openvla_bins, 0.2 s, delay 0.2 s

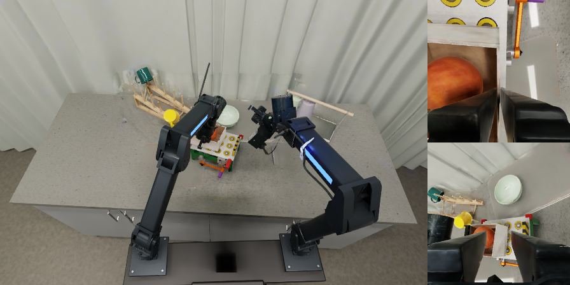R 165 -89 897, -29 -20 94, 78 53 35, 30. L -42 -5 1067, -16 51 85, -34 78 -53, 3. Camera 1059, 0 -56 -83

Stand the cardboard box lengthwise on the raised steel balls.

128 128 128 128 128 128 90 128 130 131 129 129 126 3
